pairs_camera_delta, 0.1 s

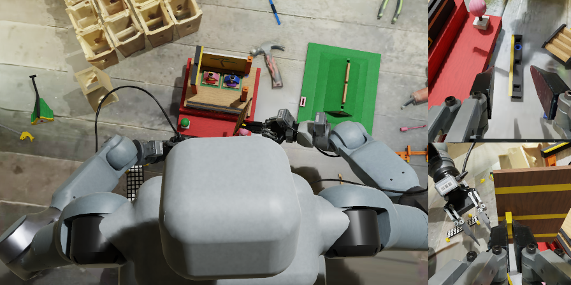R 92 -48 1354, -93 -13 34, 28 -84 46, 6. L -37 25 1455, 76 -2 65, 12 99 -12, 36. Camera 1544, 0 -17 -99

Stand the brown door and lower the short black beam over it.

R: position x=+34 y=-42 z=+31 rotation rx=+6.6 ry=+3.5 rz=-9.3 grip=-6 | L: position x=+14 y=+11 z=+38 rotation rx=-2.6 ry=-3.0 rz=+4.1 grip=+1
